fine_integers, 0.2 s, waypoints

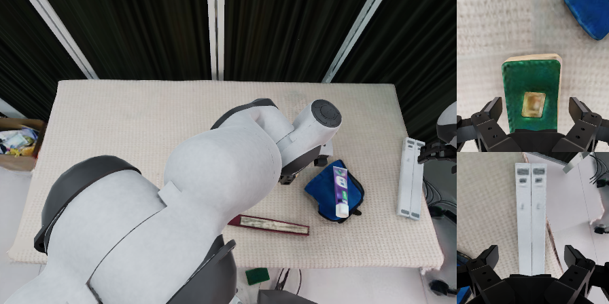R 452 -581 126, -1 0 -100, -28 -96 0, 85. L 469 -163 30, 0 10 -99, -100 -2 0, 85. Camera 180 2 848, 37 -1 -93, 3 -100 2
45185,-58057,12596,31060,-4493,-79,8455,46934,-16313,2978,-21928,21401,1110,8483

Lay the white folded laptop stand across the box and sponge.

45293,-58051,11769,31059,-4499,-84,8500,46912,-16526,5264,-21929,21410,1149,8500
